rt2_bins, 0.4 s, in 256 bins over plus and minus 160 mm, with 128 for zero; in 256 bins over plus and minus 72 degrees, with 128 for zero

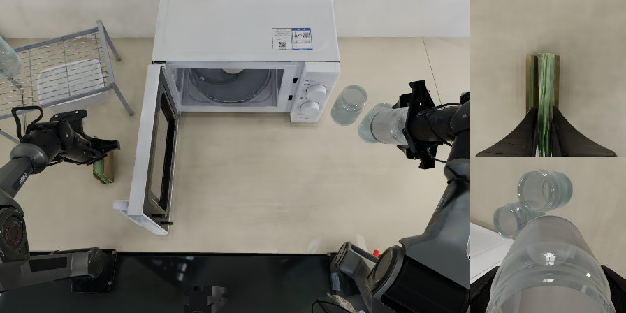R 271 -386 252, 44 4 -90, -88 -15 -44, 75. L 272 328 89, 20 4 -98, 19 -98 0, 8. Camera -47 -48 866, 38 2 -93, 1 -100 -2

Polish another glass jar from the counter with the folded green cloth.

0 127 164 147 134 115 128 168 128 128 160 128 128 128 255
